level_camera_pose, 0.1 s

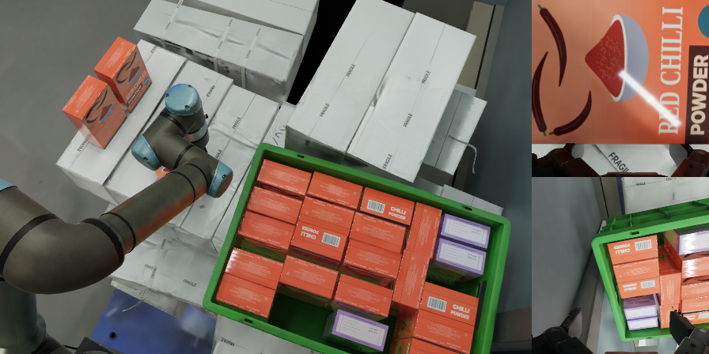R 365 841 -50, 23 88 41, -87 -1 50, 88. L -181 1237 534, 0 100 1, -41 0 91, 88. Camera 1271, 0 93 36, 100 0 0
R591710237523588541413499550088 L455809384500600501459500591088

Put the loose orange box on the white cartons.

L447809381500600501459500591087
